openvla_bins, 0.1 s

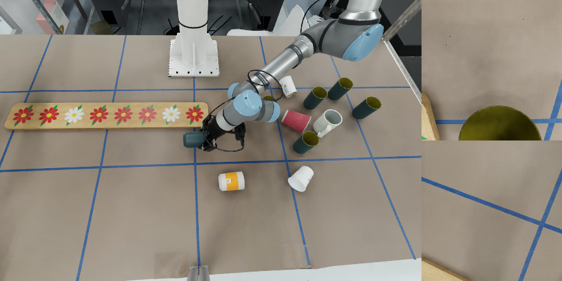R -806 -23 668, 5 41 91, -91 39 -12, 88. L -42 -2 823, -53 37 76, 5 91 -41, 69. Camera 810, 5 -41 -91

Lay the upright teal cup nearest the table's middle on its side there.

128 128 128 128 128 128 255 128 129 131 128 128 128 82
